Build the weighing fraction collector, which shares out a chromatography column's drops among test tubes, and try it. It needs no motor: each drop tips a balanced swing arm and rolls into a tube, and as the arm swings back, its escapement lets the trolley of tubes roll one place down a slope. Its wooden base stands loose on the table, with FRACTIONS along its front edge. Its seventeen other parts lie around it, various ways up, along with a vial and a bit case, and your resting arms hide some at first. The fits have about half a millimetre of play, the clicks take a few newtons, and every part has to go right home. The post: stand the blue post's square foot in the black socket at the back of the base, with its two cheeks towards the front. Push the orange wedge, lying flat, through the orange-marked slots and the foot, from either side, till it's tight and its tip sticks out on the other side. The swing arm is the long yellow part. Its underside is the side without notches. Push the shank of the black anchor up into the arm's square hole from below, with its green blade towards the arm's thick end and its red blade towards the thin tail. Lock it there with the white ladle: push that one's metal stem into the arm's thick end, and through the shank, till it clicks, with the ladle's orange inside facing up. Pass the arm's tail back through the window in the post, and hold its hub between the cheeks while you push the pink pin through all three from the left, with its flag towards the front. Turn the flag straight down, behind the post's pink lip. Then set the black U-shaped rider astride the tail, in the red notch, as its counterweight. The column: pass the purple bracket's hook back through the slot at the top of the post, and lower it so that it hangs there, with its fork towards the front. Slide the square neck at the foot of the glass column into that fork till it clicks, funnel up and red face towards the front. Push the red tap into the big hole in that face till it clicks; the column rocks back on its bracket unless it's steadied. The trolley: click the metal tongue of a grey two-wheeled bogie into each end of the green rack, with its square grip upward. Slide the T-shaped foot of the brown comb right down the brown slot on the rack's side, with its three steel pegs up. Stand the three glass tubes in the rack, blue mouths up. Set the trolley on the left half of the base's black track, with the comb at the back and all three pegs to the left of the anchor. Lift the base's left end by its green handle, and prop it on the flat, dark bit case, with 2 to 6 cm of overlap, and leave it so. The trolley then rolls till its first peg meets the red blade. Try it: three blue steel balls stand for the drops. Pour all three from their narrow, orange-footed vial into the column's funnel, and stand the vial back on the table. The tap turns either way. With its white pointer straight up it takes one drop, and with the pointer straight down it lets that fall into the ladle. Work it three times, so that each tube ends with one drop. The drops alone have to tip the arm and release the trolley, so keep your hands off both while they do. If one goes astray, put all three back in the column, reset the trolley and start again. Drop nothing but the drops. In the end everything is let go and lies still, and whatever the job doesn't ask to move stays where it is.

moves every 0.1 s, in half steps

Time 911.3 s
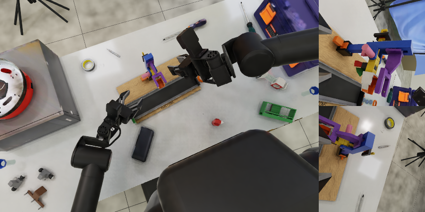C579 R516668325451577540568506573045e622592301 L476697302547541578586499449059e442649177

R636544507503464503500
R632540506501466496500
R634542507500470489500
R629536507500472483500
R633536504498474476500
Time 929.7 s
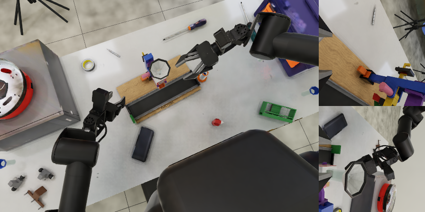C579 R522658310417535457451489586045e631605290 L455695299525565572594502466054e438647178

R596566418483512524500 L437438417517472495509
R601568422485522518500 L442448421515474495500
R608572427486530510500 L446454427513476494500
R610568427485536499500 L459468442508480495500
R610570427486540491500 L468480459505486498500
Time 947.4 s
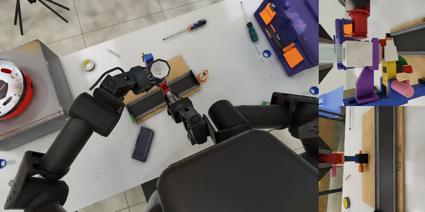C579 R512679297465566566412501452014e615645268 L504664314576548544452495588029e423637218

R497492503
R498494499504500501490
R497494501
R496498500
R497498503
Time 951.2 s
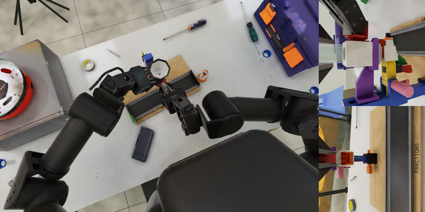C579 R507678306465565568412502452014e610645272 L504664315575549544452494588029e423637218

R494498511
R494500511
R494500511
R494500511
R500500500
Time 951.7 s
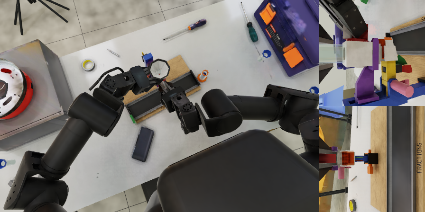C579 R506678307465565568412502452014e609645272 L504664315575549544452494588029e423637218

R500500500
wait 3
R499500502500500500528 L502500501498500499516
R499500502500500500528 L502500501498500499516
R499500502500500500523 L502498501500500500514
R500500500500500500507 L506490502
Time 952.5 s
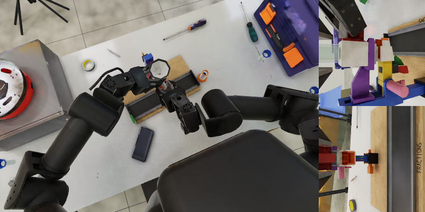C579 R506678307465565568412502452040e609645272 L503666314575550544452496587043e423637218

L506490502
L506490502
L506490502
L506490502
L493484495
L483480489
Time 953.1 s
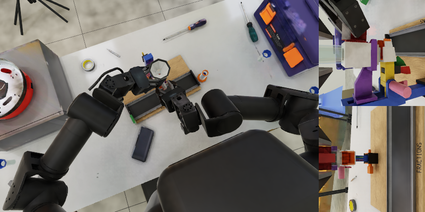C579 R506678307465565568412501452041e609645272 L503664314575549544452495588043e421636217

L466476483
L460474477
L454472475
L454470475
L444464467500496487517
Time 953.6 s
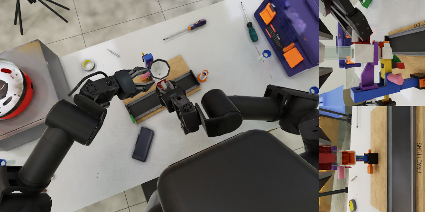C579 R506678307465565568412501452041e609645272 L492657308576547544452496587046e415631208

L432460460501494473517
R505492493 L442480468499490455511
R508484484 L459498483495486443500
R515476471 L473516486491486437500
R520470463 L478516490494484436500
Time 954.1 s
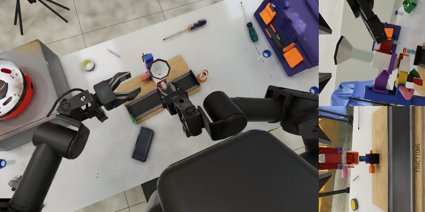C579 R507675304465564568412502453041e610645272 L482651302585513551448518583059e414630193

R551466453486508508540 L480518491491482437500
R581466447473516516540 L480518491491482439500
R598488470465524521530 L478516490488480440500
R602510490459528525511 L475518487484480439500
R608524501458532523500 L472518483483478441500
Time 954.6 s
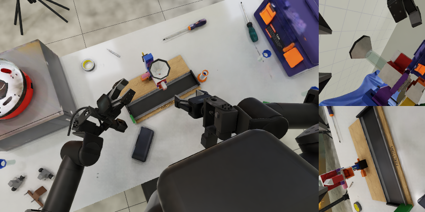C579 R528670296462575554407472474083e633628265 L476654300568469567457558570059e427641183

R608528501458534523500 L471520485481476442500
R606530496463536520500e577344505 L470520483478478443500
R608532491466536517500e543326539 L470518483478478443500
R601532482466534517500 L468518482476478444500
R601530482470534512500 L470518483474480444500
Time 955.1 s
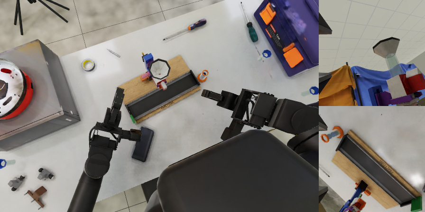C579 R551676296460581542415450515083e647591271 L468658297535458584481584550059e437645173

R593528479473532509500 L470516483471482445500
R588524481476532508500e471398532 L473516481471482445500e540496449
R592520487477538511500 L473516480471482447500e538492448
R599520492479542511500 L471516481469484446500
R608524495480548508500 L469514480469486446500
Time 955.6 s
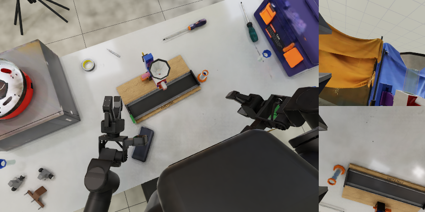C579 R577683290463586534437450559083e642564277 L459663292499478598527594521059e446643161

R615526495478554507500 L469516480469486446500
R618530492482556504500 L471520481469490446500
R623534496485558499500 L471520481469492446500
R619540489487558495500 L468522482468492448500
R619542489490558492500 L470522483469492446500
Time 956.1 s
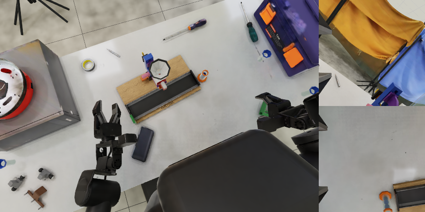C579 R607692287480591536478460589083e643560272 L452670288489513598570571498059e449638152

R612548486490556492500 L468522482471494447500
R614550486491556490500 L468524482471494447500
R602546489491552490500 L466526483471494447500
R593542490493546489500 L466524483471496445500
R566530494496534492500 L465522485474496450500
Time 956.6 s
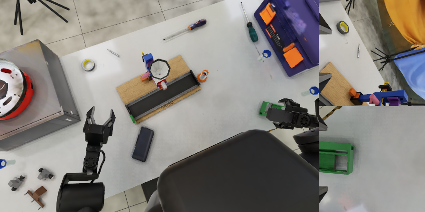C579 R633704283505595532519468593083e647566269 L446679283502545589596523487059e451637150

R546522496498522495500 L466516489477496458500
R522510499499510497500 L474510495486496469500
R506504500 L477504498491498479500
L488504498495498490500
L491498501
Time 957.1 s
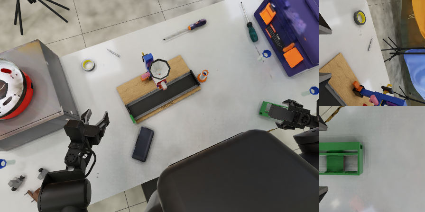C579 R637706283508595531525468592083e647569269 L442682282511553584599500487059e451639153

hold
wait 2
R502514505
R503528510
R503542516
R506550519
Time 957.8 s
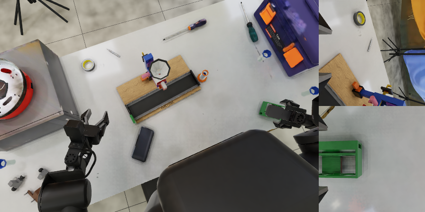C579 R638713285509595530525469592083e648575269 L441682282511553584599500487059e451639153

R504548518
R503540516
R501532515
R502522511
R500516511
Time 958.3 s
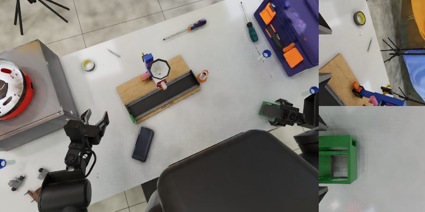C579 R639721287509595530525469592083e649583268 L441682282511553584599500487059e451639152

R501516509
R501514509
R501514509
R499512508
R497512508
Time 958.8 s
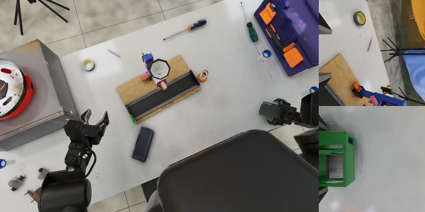C579 R639725289509595530525469592083e649587268 L441682282511553584599500487059e451639152

R500510506
R500506506502500501460
R500502504502500501460
R499500502502500501460
R497500501500500500460
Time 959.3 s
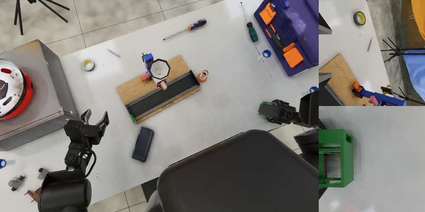C579 R639726290509595531525468591068e649588268 L441682282511553584599500487059e451639152

R498500499500500500460
R498500499500500500460
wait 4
R498488499 L479506482500492500500
R500476500 L458512463500486500500
R479448516504504508490 L434524435498476499519
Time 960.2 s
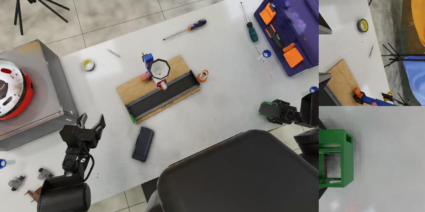C579 R639724289509595530526468591068e649587268 L437683278506552585600500492059e454638150

R451428529506506519490 L418530421500470500519
R425428543509508527490 L411534412498466499513
R415438545510510531490 L411534412498466499500
R404444548511510534490 L411530412500468500500
R407446549512510532490 L411532412500468500500e522480480
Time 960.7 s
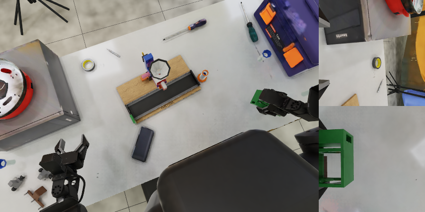C579 R617707299486592538543471586068e648574269 L413690255480551584597500524078e468633142

R405450550511510534490 L410530414498466499500e511480483
R405452550510510536490 L413532413497468501500
R403452550512512536490 L412530414499468502500
R401454549513512535490 L413530413500468500500
R397456547510510536490 L411526418500468500500e488496498
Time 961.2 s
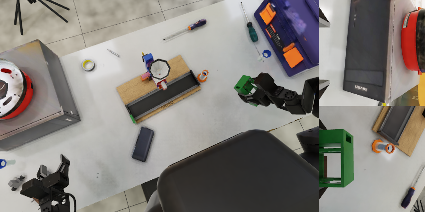C579 R592695311463579549560480578068e649576268 L390698233456551574586500551078e472632140

R399454548510510536490 L411526418500468500500e477496498
R399454548512512536490 L411528416500470500500
R397456549512512536490 L412530414500468500500
R405460544509510533490 L411526418502466501500
R416462544510508531490 L411526418502466501500e472512513
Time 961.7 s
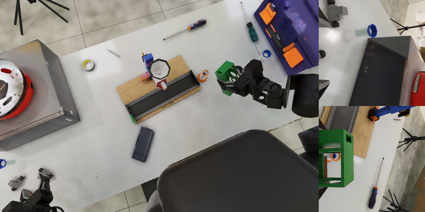C579 R568686321448562558571494570068e648586270 L370704213438551560569500572078e469634142

R439472533508506524490 L418522427502470501500e464508512
R458480523505506517490 L426522434500476500500
R482490515504504508490 L445516452500482500500
R495494509 L459508468500486500500
R500496504 L479504488502492501500
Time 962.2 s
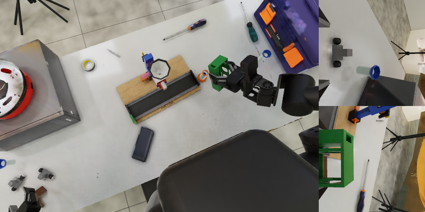C579 R559682326443553563574500567068e647593271 L353709197427551545552500585078e463637146

R499496504 L492502499
R499496502
R499496502
R499496502
R499496502
R499496502
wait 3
L488506508
L477514515
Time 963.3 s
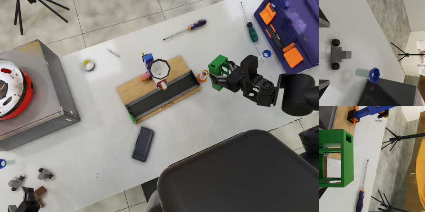C579 R559682326443553563574500567068e647593271 L351710198426551545552499586078e461638148

L468520524
L464526527
L462526529
L466522524
L474516518
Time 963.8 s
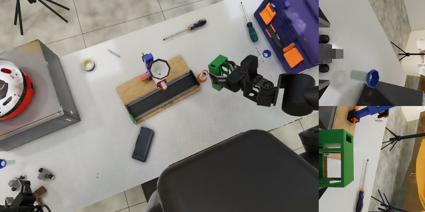C579 R559682326443553563574500567068e647593271 L343716203426551545552499585078e453642155

L483510513
L486508510
L486508508
L486508508
L488506508
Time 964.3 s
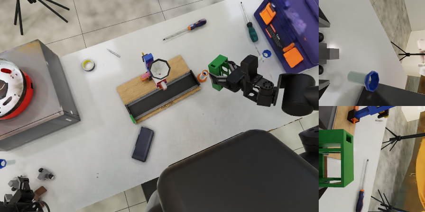C579 R559682326443553563574500567068e647593271 L339719206426551545552499586078e449644160

L489504507
L492504504
L492504504
L492504505
L493502506500502500460
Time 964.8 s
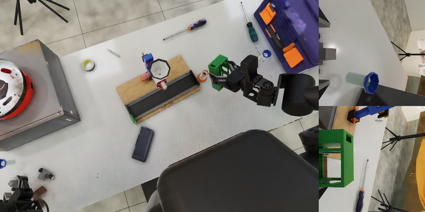C579 R559682326443553563574500567068e647593271 L338720207426551545552499586078e447645162

L497500503500502500460
L498500499500500500460
L500500500500500500460
L500498500500500500464
L500498500500500500479
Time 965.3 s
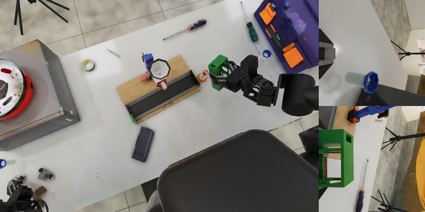C579 R559682326443553563574500567068e648593271 L337720207427551546552499585018e447645163

L500500500500500500483
L501500498500500500483
L501500498500500500483
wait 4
R508486477500496500490
R517474453500492500490
R485496420501474498490
R445516401501458496490
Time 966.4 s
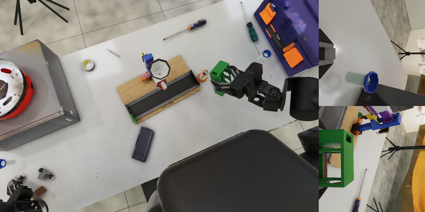C579 R559678318437551558567498574068e648588270 L337720207427551546553499585018e447645163

R416534409501454496490
R403542428503454499490
R396544440504454500490 L499486502
R397546445508454496490 L499474502
R397546443510452495490 L529450513501510492490
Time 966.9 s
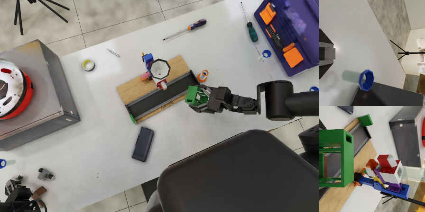C579 R532690295419553524523491597068e643607272 L339716209428551547554498584018e448643159

R398544441510450495490 L561430527502520484490
R403546439514448490490 L583432535502528482490
R408548432517446487490 L598448540504532478490
R411546435521448482490 L605460545503534475490
R413544442527450480490 L604462547503534475490
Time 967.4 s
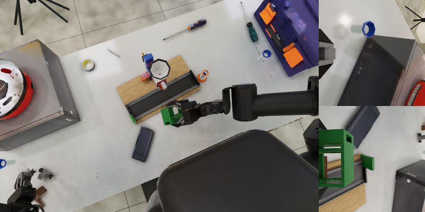C579 R511702280421562496477477595068e630626275 L360704218452560564570483569018e452631144

R407530464532454478490 L606464548505534474490
R403522481537460475490 L607468546503536474490
R400478506543472475490 L607472546503536474490
R402442517545482476490 L606472548505534474490
R414402519537492486490 L608474548503534474490
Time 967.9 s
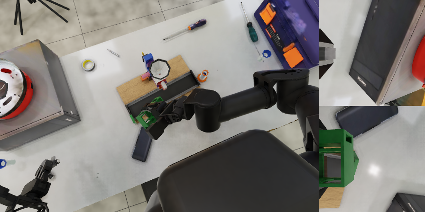C579 R489703279441581500443458570068e602638287 L388695232490563577581460543018e449621138

R432386516531500492490 L608474548503536474490
R432426524525504494490 L607476550505536474490
R419468523520502497490 L610478549505536474490
R443510522510502495490 L612478550505536474490
R464526512 L609478551503534474490
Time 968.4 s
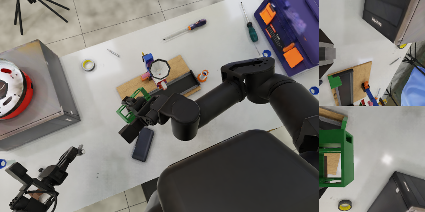C579 R471689286446582518441448562068e577636294 L420688246534556575577437512018e439617142

R485524505e488516485 L608478555505534474490
R494510498e496512488 L607476556506534477490e461524541
R498504495 L609480557505532476490e461530549
L608478561505532476490
L598484557505528481490
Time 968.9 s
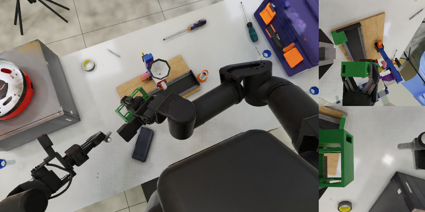C579 R470691286446582518441448562068e576638293 L448682260565542563561422489018e429623153

L586490555504522482490
L561498544502514488490
L538502535501508496490
L517502517
L506500507
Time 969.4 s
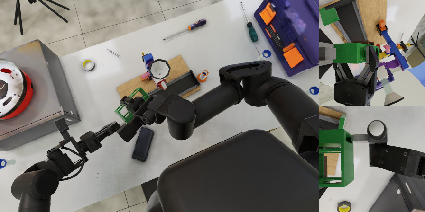C579 R469691286446582518441448562068e576638293 L459682268574536558554418482018e425628162

hold
hold
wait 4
L502500501
L504502501497500501490
L503502503
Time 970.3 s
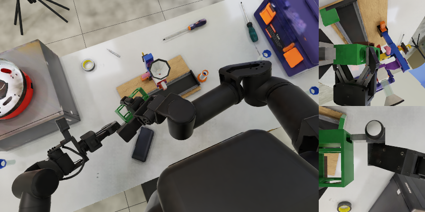C579 R469691286446582518441448562068e576638293 L460682269573537557555418483018e425629162

L504498506
L502500505
L503500503
L503502503
L503502503
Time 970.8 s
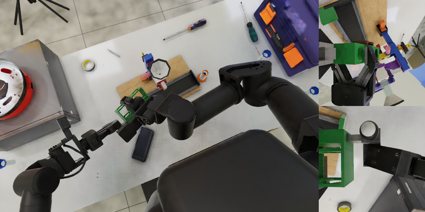C579 R469691286446582518441448562068e576638293 L460682270573537557555418483018e425629163

L503502503
L503500503
L504502508
L507502511
L505502508
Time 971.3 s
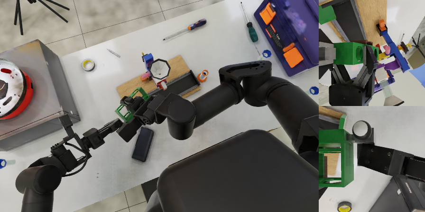C579 R469691286447583518441448562068e576638293 L462683271573537557555418483018e426631164

L502502505
L502502505
L502500505
L503500503
L502500505
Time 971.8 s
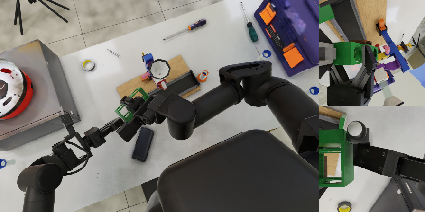C579 R469691286447583518441448562068e576638293 L463683272573537557554418483018e426632165

L502502505
L502502505
L502502505
L502502505
L502502505
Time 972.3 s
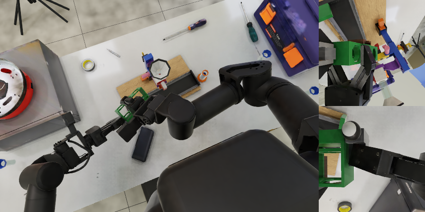C579 R469691286447583518441448562068e576638293 L463683273573537557554418483018e426633166

L502502505
L502502505
L504502506
L504500506
R500498496 L504500506
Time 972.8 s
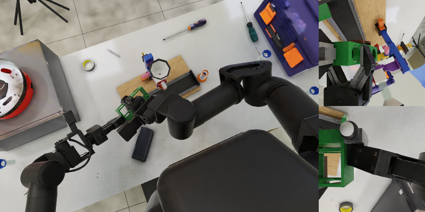C579 R470691287447583519442448563068e576638293 L464684274573537557555418483018e426633167

R498496495 L504500506
R496496494 L504500506
R495496492 L503500503
R495494492
R495494492
R495494492
R495494492
R495494492
R495494492
R495494492 L501498503501500498540
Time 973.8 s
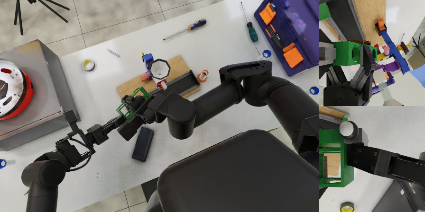C579 R470692287448583519442449563068e576638293 L464684275573537557555418483018e426634168

R495494492 L501498503501500498540
R496496494 L501498503500500500540
L500500500500500500535
L500500500500500500522
R503502503 L501500498500500500511
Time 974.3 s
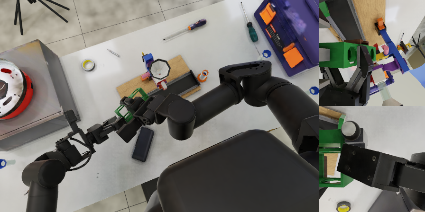C579 R469691286446582518441448562068e576638293 L465684275574537557554418483076e426634168

R503502503
R503502503
R503502503
R503502503
R503502503 L489496494
L480492486
L456488469500502506500
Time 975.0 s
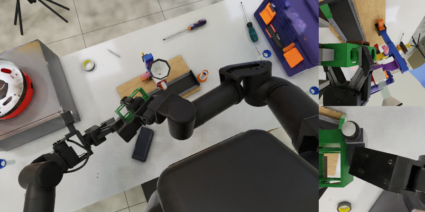C579 R469691286446583518441448562068e576638293 L462683273574537557554418483078e425631166

L439486456499504508500
L416498444498508518460
L401512434496510528460
L395518432495512532468
L397520432494514534487
